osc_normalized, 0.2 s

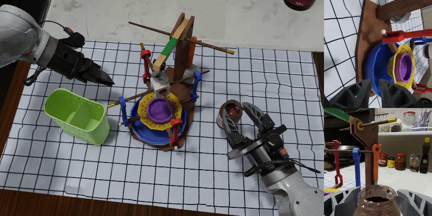R 385 -162 172, 86 52 0, 52 -86 -1, 46. L 463 159 126, -6 -76 -64, -26 -61 75, 9. Camera 88 -12 806, 42 3 -91, 8 -100 0

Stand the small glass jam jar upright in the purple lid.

[-0.035, 0.139, 0.025, 0.003, 0.003, 0.194, 1.00, 0.001, 0.000, 0.002, 0.000, 0.000, 0.000, 0.81]
